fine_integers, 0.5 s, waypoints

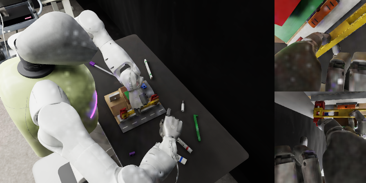R 449 -238 143, 42 62 -66, -74 -20 -65, 37, tips -44 -69 201, -40 -114 200, -20 -74 103, 1 -77 96, 20 -84 87. L 370 -90 79, 26 7 -96, -3 -100 -7, 9, tips -41 84 194, -39 101 194, -20 74 102, 0 76 96, 18 82 86. Camera 68 -598 1023, 30 52 -80, 86 -50 0
44890,-23768,14329,-19482,12191,-333,3685,-4395,-6921,20135,-4000,-11400,19976,-1974,-7427,10293,89,-7708,9629,2016,-8400,8662,37035,-9017,7924,-30446,556,-3956,939,-4055,8373,19421,-3939,10114,19444,-1962,7378,10168,18,7577,9629,1763,8187,8622

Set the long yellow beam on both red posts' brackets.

44894,-23772,14314,-19469,12196,-327,3948,-4379,-6970,20122,-3973,-11325,19954,-1975,-7429,10291,89,-7709,9629,2016,-8400,8661,37062,-8981,7273,-30445,537,-3967,0,-4053,8372,19422,-3937,10108,19440,-1961,7375,10171,18,7578,9629,1761,8190,8620
